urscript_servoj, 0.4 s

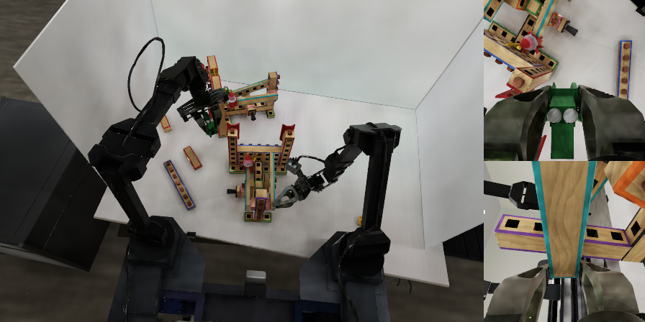R joints 9 37 45 68 89 -92, 149 -57 128, -53 84 -5, 13 2 -99, 31. L joints -12 6 4 -16 91 -46, 328 157 272, -23 -23 -95, -57 82 -6, 26. Camera -197 31 996, 50 3 -87, 7 -100 1
servoj([0.1573, 0.6427, 0.7829, 1.1880, 1.5615, -1.5973]) # right
rq_move(138) # right
servoj([-0.2161, 0.1002, 0.0657, -0.2871, 1.5826, -0.8013]) # left
rq_move(158) # left

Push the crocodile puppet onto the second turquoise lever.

rq_move(255) # right
servoj([-0.2754, 0.1772, -0.0712, -0.2570, 1.6389, -0.8592]) # left
rq_move(255) # left
